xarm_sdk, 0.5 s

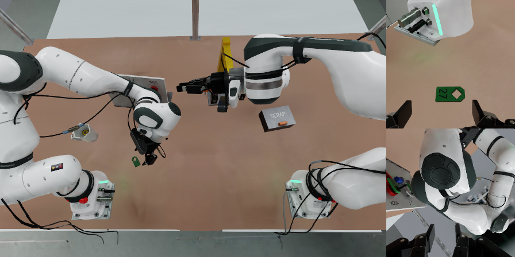R 324 67 378, 6 97 -24, -73 20 65, 34. L 129 297 49, -40 58 -71, 85 52 -6, 86. Camera -53 19 935, 36 1 -93, -1 -100 -1
right.set_servo_cartesian([323.8, 66.8, 378.4, 110.3, 46.3, -168.4])
right.set_gripper_position(328)
left.set_servo_cartesian([129.2, 296.5, 49.2, -175.1, -44.5, 118.1])
left.set_gripper_position(830)

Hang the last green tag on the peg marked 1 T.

right.set_servo_cartesian([323.6, 66.8, 378.3, 110.3, 46.3, -168.4])
right.set_gripper_position(329)
left.set_servo_cartesian([114.6, 309.2, 31.0, -175.5, -44.4, 118.3])
left.set_gripper_position(833)
